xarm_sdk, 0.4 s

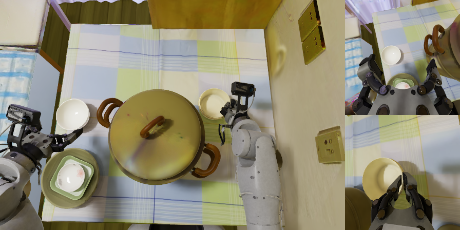R 565 -191 63, 72 9 -69, -8 -98 -21, 2. L 455 337 227, 79 -23 -57, -27 -96 1, 121. Camera 303 -4 853, 27 3 -96, 0 -100 -3
right.set_servo_cartesian([564.5, -191.1, 62.8, -163.3, -43.9, -16.2])
right.set_gripper_position(14)
left.set_servo_cartesian([454.6, 337.3, 227.3, 179.0, -54.9, -14.9])
left.set_gripper_position(850)

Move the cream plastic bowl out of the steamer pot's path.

right.set_servo_cartesian([529.5, -198.5, 63.9, -163.2, -44.0, -18.5])
right.set_gripper_position(0)
